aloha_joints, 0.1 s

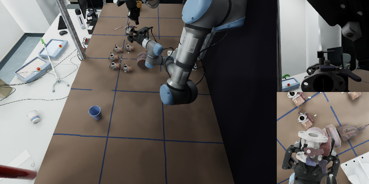R joints 44 -15 92 -132 137 85, 425 67 428, -29 16 -94, -50 -87 1, 7. L joints -23 -115 -97 -182 -63 -17, 481 64 344, 70 -71 -3, -71 -70 -2, 66. Camera 364 1093 1017, 3 -56 -83, -100 -4 -1
[-0.405, -2.001, -1.694, -3.174, -1.095, -0.299, 0.74, 0.768, -0.267, 1.601, -2.306, 2.389, 1.475, 0.07]

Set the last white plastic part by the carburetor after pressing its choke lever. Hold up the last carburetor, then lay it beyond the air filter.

[-0.390, -2.025, -1.673, -3.205, -1.067, -0.294, 0.30, 0.784, -0.254, 1.583, -2.301, 2.406, 1.471, 0.00]
